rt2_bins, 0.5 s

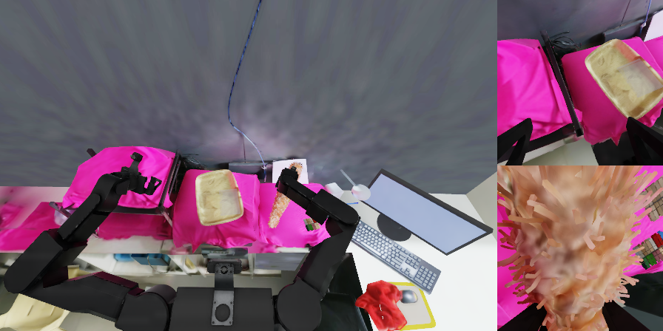R 530 -249 348, 9 -4 -100, -40 -92 0, 35. L 429 326 600, 66 -25 -71, -36 -93 0, 95. Camera -74 -65 1305, 63 0 -77, 1 -100 1

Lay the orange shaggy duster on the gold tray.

0 121 215 159 127 124 176 217 128 128 128 128 128 128 10
